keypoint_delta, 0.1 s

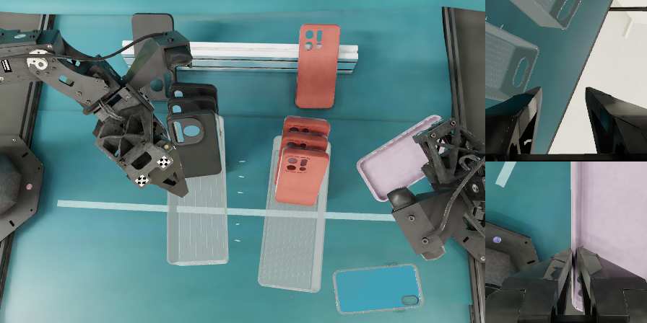R 260 605 158, -9 96 28, -51 -29 81, 2. L -96 532 135, 52 73 -44, 37 -66 -65, 33. Camera 790, -2 96 28, 100 2 0

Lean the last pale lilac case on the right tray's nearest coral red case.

R487491478495494523497494513 L518484482499494492490502491
